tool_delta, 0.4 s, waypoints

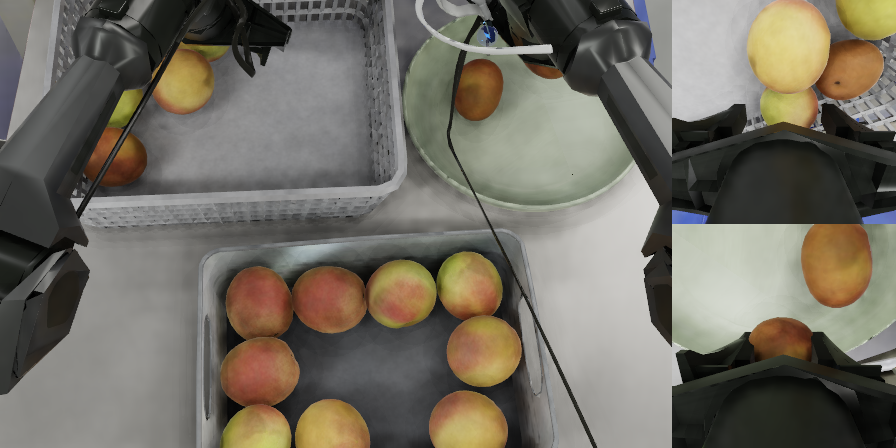R 177 676 534, 22 89 39, -82 -5 57, 41. L -131 684 575, -4 87 49, -94 -19 27, 76. Camera 726, -2 88 47, 100 2 0

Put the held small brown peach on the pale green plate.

R508496511503502500520 L504504510500501499489
